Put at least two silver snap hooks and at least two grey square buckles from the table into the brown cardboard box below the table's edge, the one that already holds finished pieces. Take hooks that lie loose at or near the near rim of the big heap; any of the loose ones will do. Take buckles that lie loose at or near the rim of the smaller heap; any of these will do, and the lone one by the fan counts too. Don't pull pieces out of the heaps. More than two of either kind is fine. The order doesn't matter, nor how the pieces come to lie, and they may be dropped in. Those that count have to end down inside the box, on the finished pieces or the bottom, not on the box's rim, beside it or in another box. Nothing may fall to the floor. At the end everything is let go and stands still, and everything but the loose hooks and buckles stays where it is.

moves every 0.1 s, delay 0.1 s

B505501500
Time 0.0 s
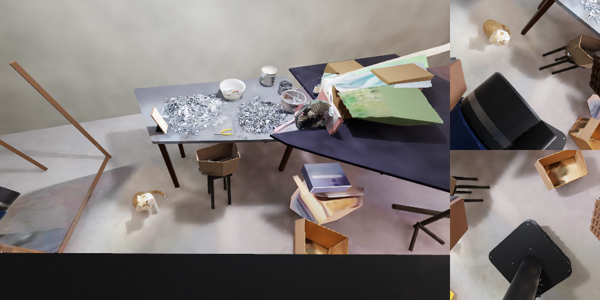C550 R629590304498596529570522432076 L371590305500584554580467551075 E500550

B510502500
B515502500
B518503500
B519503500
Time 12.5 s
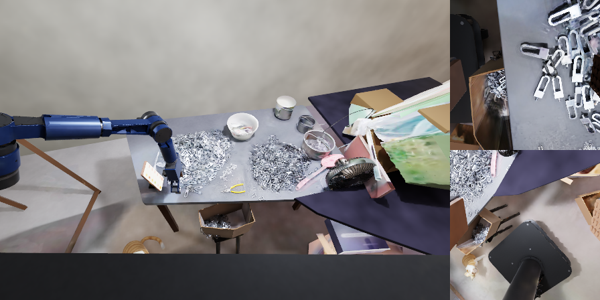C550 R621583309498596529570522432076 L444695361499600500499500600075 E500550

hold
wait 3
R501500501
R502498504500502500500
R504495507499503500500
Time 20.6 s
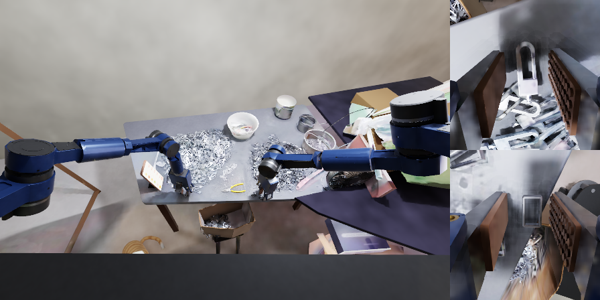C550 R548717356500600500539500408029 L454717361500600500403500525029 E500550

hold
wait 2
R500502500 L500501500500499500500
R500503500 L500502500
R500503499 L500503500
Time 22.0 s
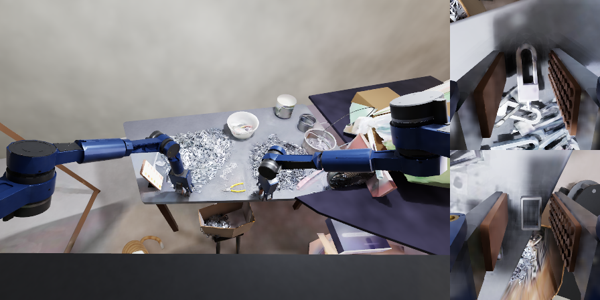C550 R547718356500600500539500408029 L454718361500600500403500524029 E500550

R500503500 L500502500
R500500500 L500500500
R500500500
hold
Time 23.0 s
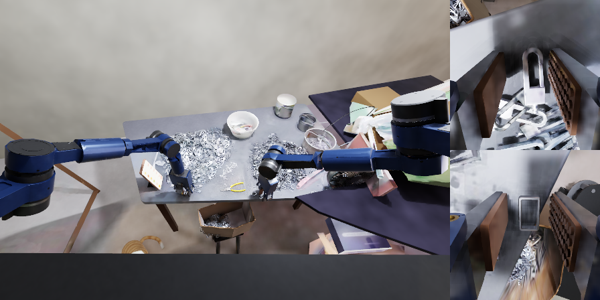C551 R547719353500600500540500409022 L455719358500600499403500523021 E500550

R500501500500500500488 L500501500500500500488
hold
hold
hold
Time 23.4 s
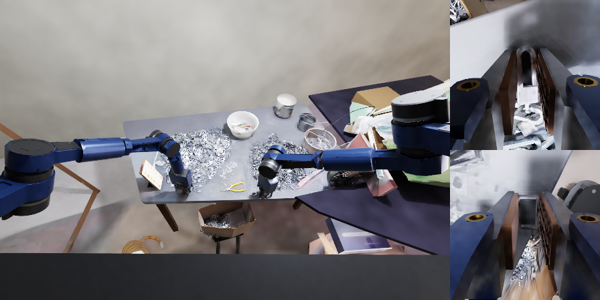C551 R547719354500600500540500409013 L455719358500600500403500523012 E500550

L500500500500500500504
R500495500500500500506 L500495500
R500489500 L500490500
R493484500500500500490 L507484498500500500490
R485480500 L515480495
R489488500 L510488497
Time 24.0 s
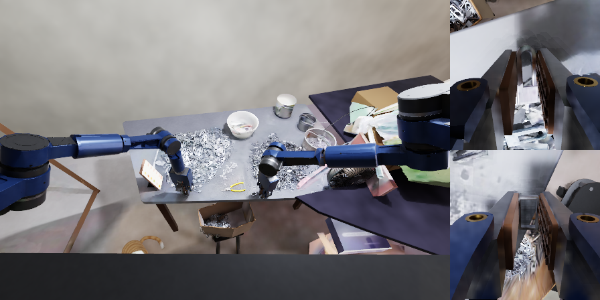C551 R546713353500600500540500408013 L457714356500600499403500522012 E500550

R497497501 L502497500
hold
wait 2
R496502499 L505501498500505500490
R491502499 L510502496500510500490
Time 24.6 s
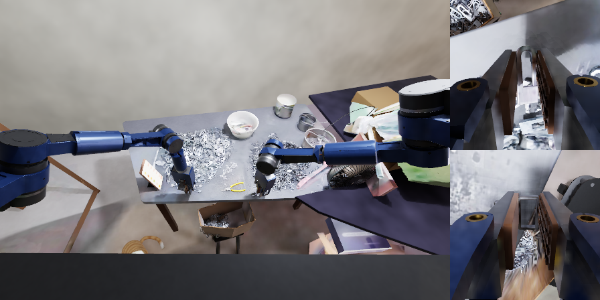C551 R543711354500600500540500409013 L459712357500600500403500525012 E500550

R489502498 L512502495500510500490
R489502498 L513502495500510500490
R489502499 L513502495500511500490
R489503500 L512503496500511500490
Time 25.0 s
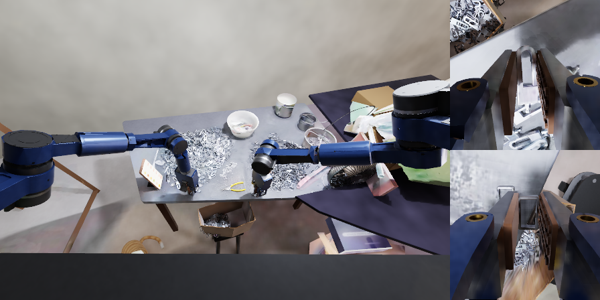C551 R539711353500600500540500408013 L464711354500600500408500539012 E500550

R489503500 L512503496500510500490
R490503499 L512502496500510500490
R490503499 L512503495500511500490
R489503499 L513503496500511499490
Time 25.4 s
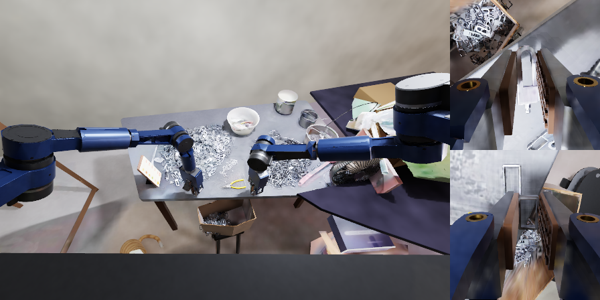C550 R535705355500600500541500409013 L471706354500600499416500555012 E500550

R489503498 L512503496500510499490
R490503498500499500490 L511503495501510500490
R491503497 L512503494501511500490
R491504495 L511504494500511500490
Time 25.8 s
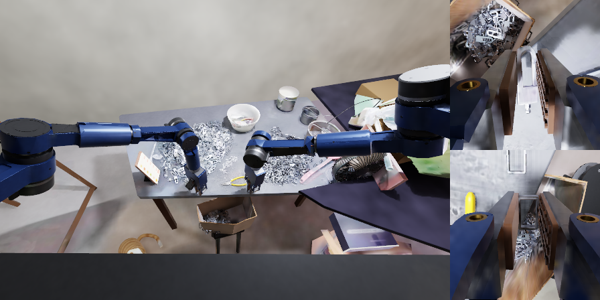C551 R533699355500600500541500409013 L477699353500600500426500567012 E500550

R492504494 L509503493500510500490
R491505495 L510505492500510500490
R492504494 L510503492500510500490
R493505494 L510505492500511500490
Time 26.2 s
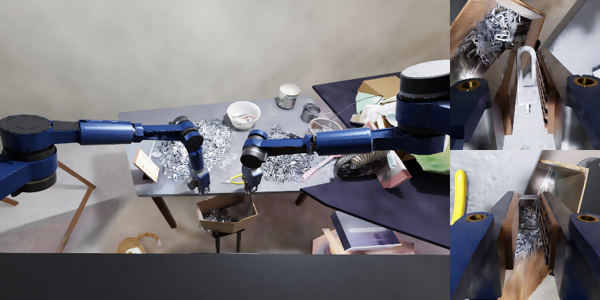C550 R522694353500600500542500409013 L474695350500600500438500579012 E500550

R494504492 L509504491500511500490
R493504493 L509505492500510500490
R493503493500499500490 L509503491500510500490
R493504493 L510504491500511500490
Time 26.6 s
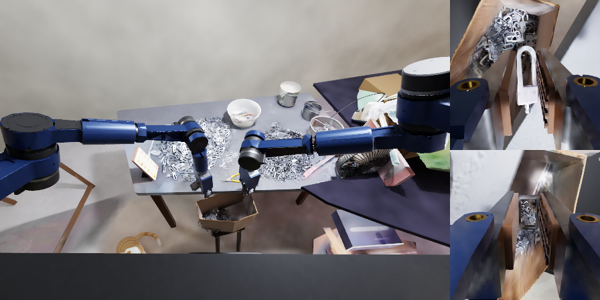C551 R527692349500600500541500409013 L485692345500600500451500587012 E500550

R493504492 L509504491500511500490
R493504493 L509504491500510500490
R496504497 L506504494500506500490
R498503499 L503502499
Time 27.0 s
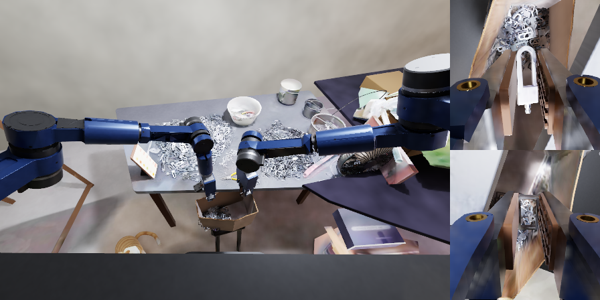C551 R519692344500600500542500409013 L484692340500600500465500594012 E500550

R498502498 L503502498
R498502498500500500518 L501502499500500500516
R499501499500500499518 L500501500500500500516
R500501500500500499514 L500501500500500500514
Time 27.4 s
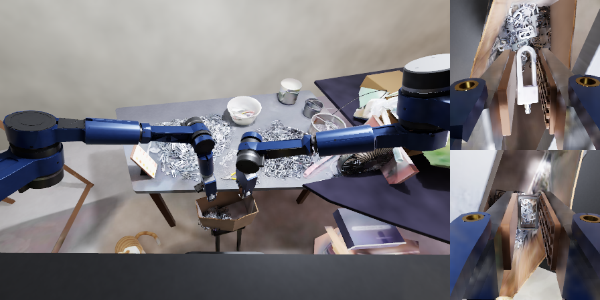C551 R519689344500600500541500409027 L485689340500600500466500594023 E500550

R499501501
hold
hold
hold
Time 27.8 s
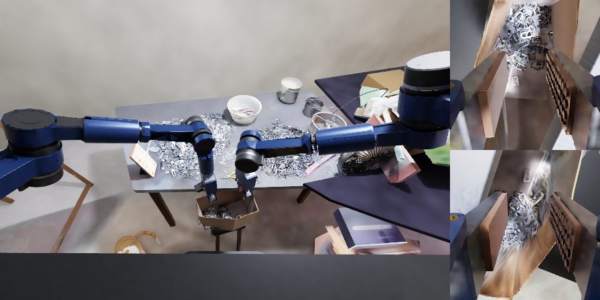C551 R518687344500600500542500409029 L485687340500600500466500594026 E500550

R511484510 L492484511
R521469519 L484468523
R514479515 L490479518
R503495505 L498495506
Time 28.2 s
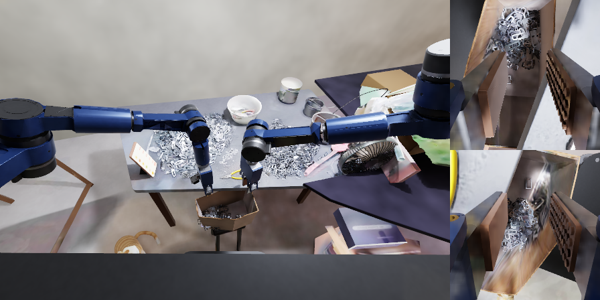C551 R524679349500600500541500409029 L480679347500600500466500594026 E500550

hold
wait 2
R504502503 L497502504500508500500
R507503506 L493504509500516500500
R508504507 L492504511500517500500
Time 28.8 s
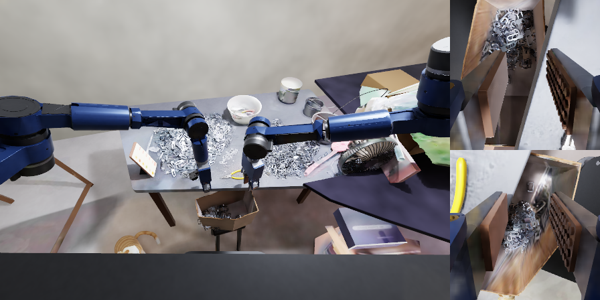C551 R525679350500600500542500409029 L479680348499600500479500598026 E500550

R508504507 L493503511500517500500
R509504507 L493504510500517500500
R508504507500499500500 L493504510500516500500
R505503505 L496502506500509500500
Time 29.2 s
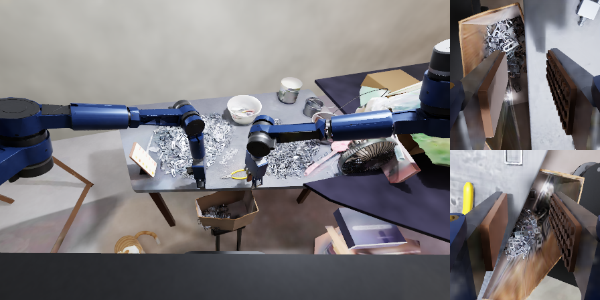C551 R529681353500600500543500410029 L476681352499600500506500600026 E500550

R504502504 L496502506500508500500
R505503505 L495503508500512500500
R505503505 L495503507500510500500
R505503504 L496502506500509500500
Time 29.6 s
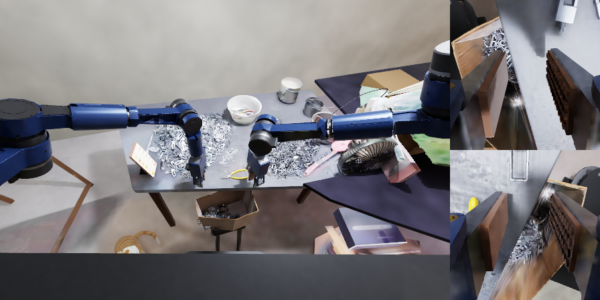C551 R531682355500600500543500410029 L475682355499600500521500598026 E500550

R505503504 L496502506500510500500
R505502504 L496502506500509500500
R503502503 L497502505500507500500
R503503503 L497503504500506500500
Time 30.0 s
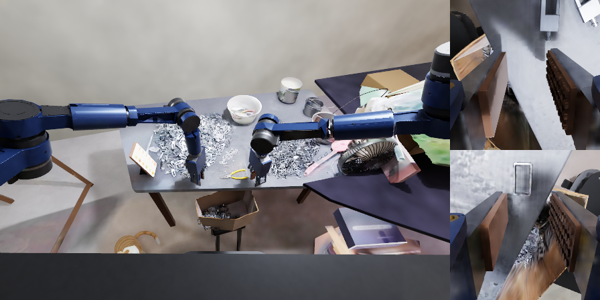C551 R532683356500600500543500410029 L473683357499600500534500594026 E500550

R503503502 L497503504500506500500
R503502502 L498502503500506500500
R502502502 L498502503500506500500
R502502502 L498502503500505500500
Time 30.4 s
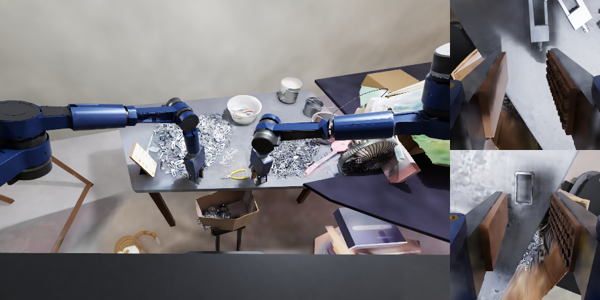C551 R534684357500600500543500409029 L471684359499600500544500590026 E500550

R502502502 L498502503500504500500
R502501502 L499502502500503500500
R501501501 L499502502500503500500
R501502501 L499502501500503500500
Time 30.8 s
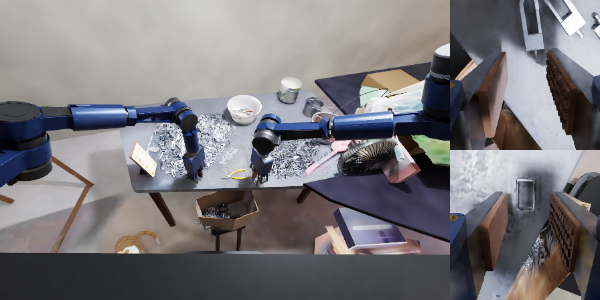C551 R534684358500600500543500410029 L471684360499600500548500588026 E500550

R501502501 L499502501500503500500
R501502501 L499502501500503500500
R501502501 L499501502500503500500
R501502501 L499502502500503500500
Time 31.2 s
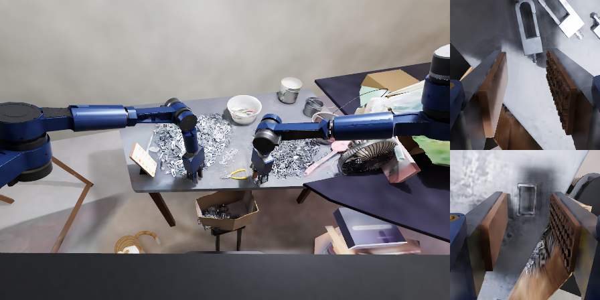C551 R535685358500600500542500409029 L470685361499600500552500585026 E500550

R501502501 L499502501500503500500
R501502501 L499502501
R501502501500499500500 L500502502500503500500
R501502501 L500502502500504500500
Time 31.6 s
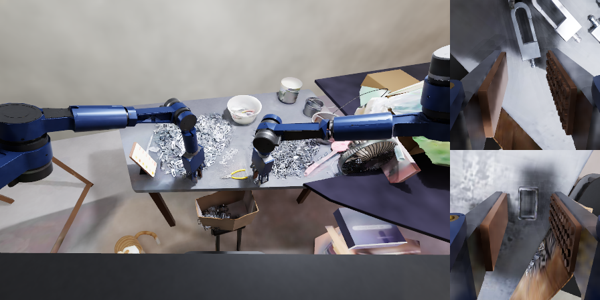C551 R535686359500600500543500410029 L470686362499600500557500582026 E500550

R501502501 L499502501500503500500
hold
hold
hold
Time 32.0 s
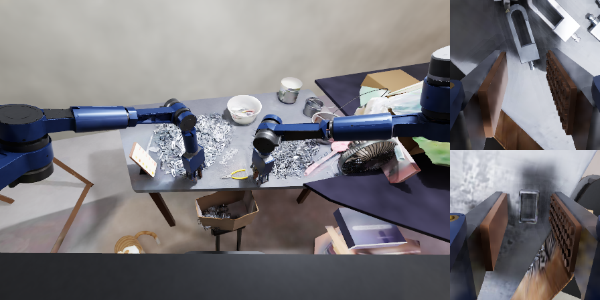C551 R536686359500600500543500410029 L470686362499600500559500581026 E500550

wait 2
L500502500
R500502500500501500500 L500503500
R500503500 L501503500
R500502499500502500500 L501502500
R500502499 L500502499
R500502500 L500503499
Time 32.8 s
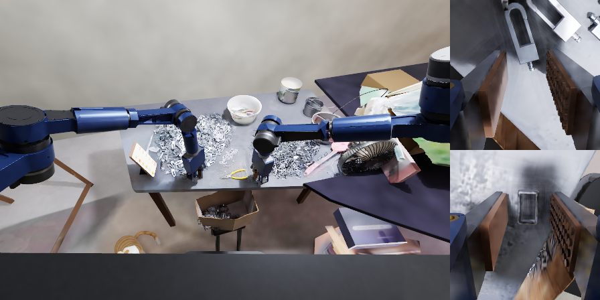C551 R536687359500600500541500409029 L470687362499600500559500581026 E500550

R499501500500501500500 L500502500
R499502500 L500502500
R500502500 L500502500
R501502500 L500502500
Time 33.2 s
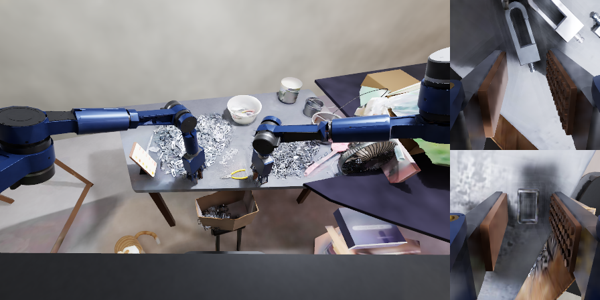C551 R535688359500600500540500408029 L470688362499600500559500581026 E500550

R500502500 L500502500
R500500500 L500500500
R500500500
hold
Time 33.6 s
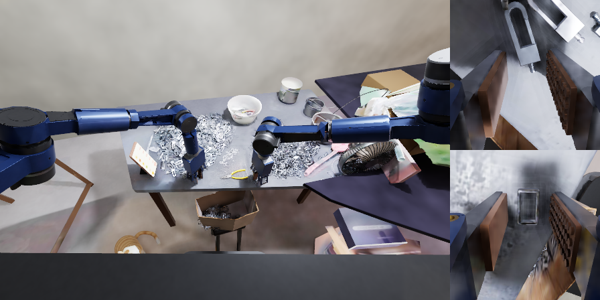C551 R535688359500600500540500408029 L470688362499600500559500580026 E500550

hold
L500499499
L499498499
hold
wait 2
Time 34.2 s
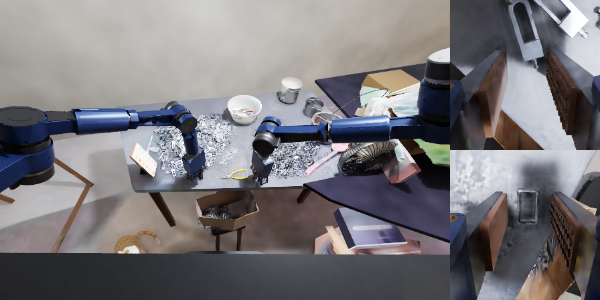C551 R535688359500600500540500408029 L470688361500600500560500580026 E500550

hold
L500500500500500500496
R500499500
R500499500500500500480 L500500500500500500484
R500500500500500500480 L500500501500500500486
R500501500500500500489 L500500500500500500492
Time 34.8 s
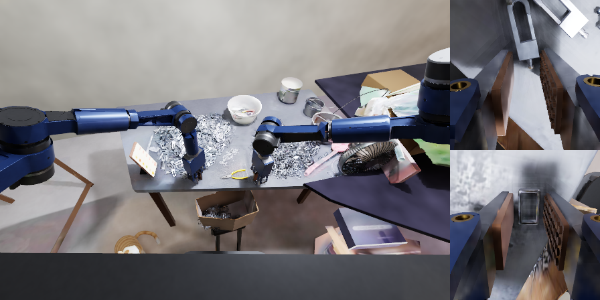C551 R535688359500600500540500408016 L470688361500600500559500580015 E500550

R500500499
hold
hold
L500500500500500500506
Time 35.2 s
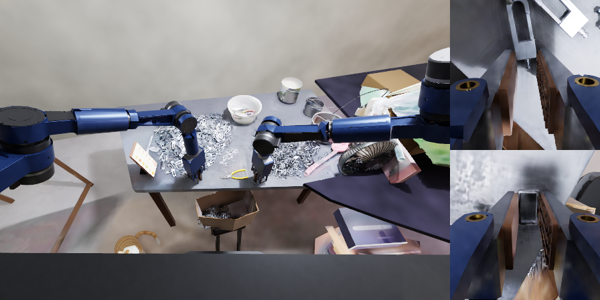C551 R535687359500600500540500409013 L470688361500600500560500580013 E500550

R500500500500500500506 L504500500
R500499500 L507500500
R500495500 L505495500
R500490501 L502490500
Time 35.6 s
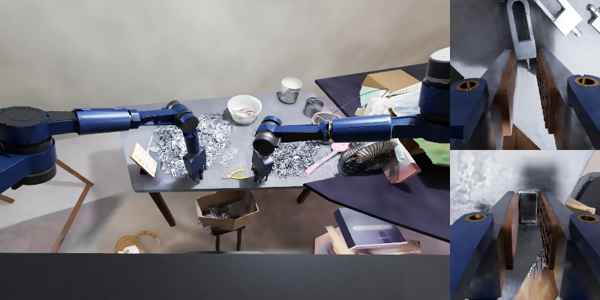C551 R535686359500600500541500409013 L472687361500600500560500580013 E500550

R493484497500500500490 L505484494500500500490
R486480492 L510479489
R491488495 L507488493
R498497499 L501498499
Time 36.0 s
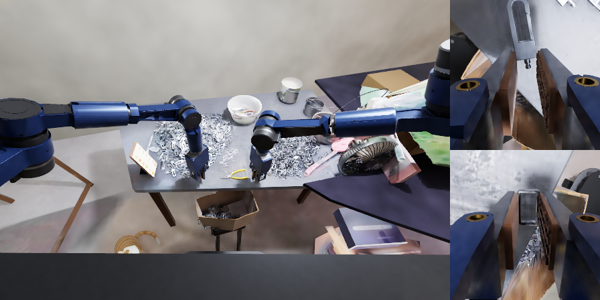C551 R532680357500600500541500409013 L475680358500600500560500580013 E500550

hold
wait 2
R497502498 L503502496
R493503496 L507504492
R492504494 L508504490
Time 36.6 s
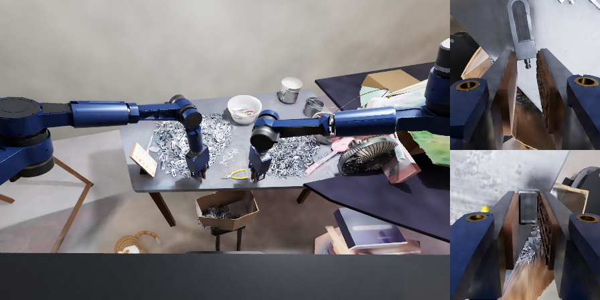C551 R531680356500600500540500408013 L475680357499600500559500581013 E500550

R492504494 L508504489
R494504494 L508505490
R495504493 L508505490
R495504492 L508504489
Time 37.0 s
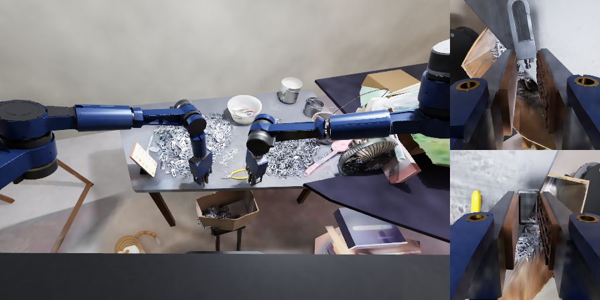C551 R528682354500600500540500408013 L479682352499600500559500581013 E500550

R496504491 L508504489
R497504491 L508504490
R498504491 L508504490
R498504491 L508504489
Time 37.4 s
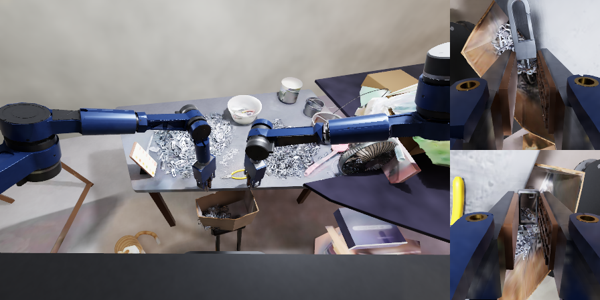C551 R527683350500600500540500408013 L482684348499600500559500581013 E500550

R498504491 L508504489
R498504490 L508504490
R498504490 L508504490
R498504491 L508504489
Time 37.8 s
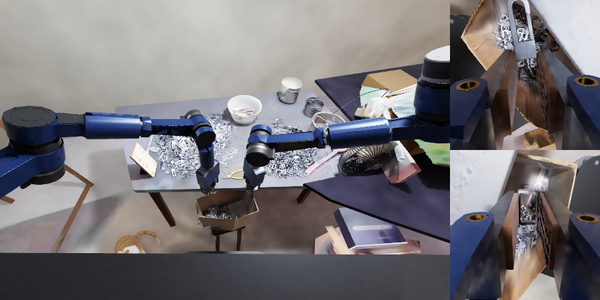C551 R526685346500600500540500408013 L485685343499600500559500581013 E500550

R498504491 L507504489
R498503494 L505504493
R499503496 L503503496
R500502498500500500527 L502502498500500500528
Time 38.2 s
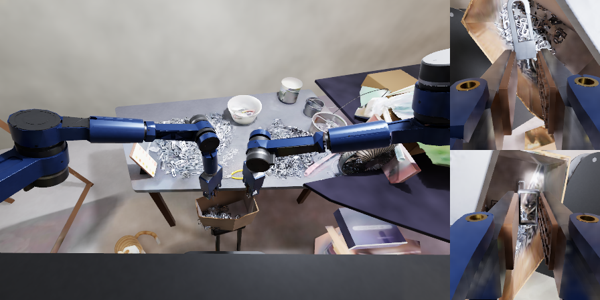C551 R525686343500600500540500408013 L488687340499600500559500581013 E500550

R500501499500500500527 L501501500500500500528
R500500499500500500522 L500500500500500500522
R500500500500500500505 L500500500500500500506
hold
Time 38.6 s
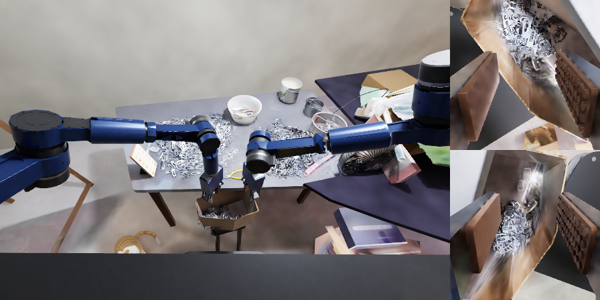C551 R525686343500600500540500408038 L488687340499600500559500581038 E500550

hold
hold
R503485500500500500537 L496485500500500500538
R508469500500500500537 L492469500500500500538
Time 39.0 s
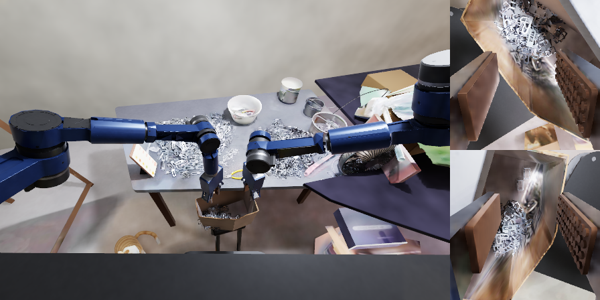C551 R525684342500600500540500409050 L488685339500600499560501580049 E500550

R512462503500500500526 L489462502501500500527
R513461503500500500508 L486461502500500500509
R508477503 L492478503
R502495502 L498495502
